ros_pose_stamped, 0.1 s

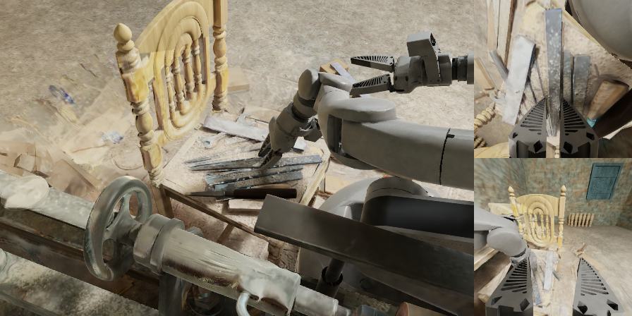R 338 -274 287, 93 -3 -36, -3 -100 1, 119. L 514 -138 26, 37 1 -93, -40 91 -14, 33. Camera 316 634 981, 22 -60 -77, -94 -34 0
right_pose: {position: {x: 0.3380, y: -0.2739, z: 0.2870}, orientation: {x: 0.826, y: -0.009, z: 0.564, w: 0.012}}
right_gripper: {position: 0.1192}
left_pose: {position: {x: 0.5136, y: -0.1381, z: 0.0261}, orientation: {x: -0.215, y: 0.959, z: -0.034, w: 0.183}}
left_gripper: {position: 0.0335}

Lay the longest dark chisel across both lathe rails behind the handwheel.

left_pose: {position: {x: 0.5131, y: -0.1375, z: 0.0229}, orientation: {x: -0.214, y: 0.959, z: -0.034, w: 0.184}}
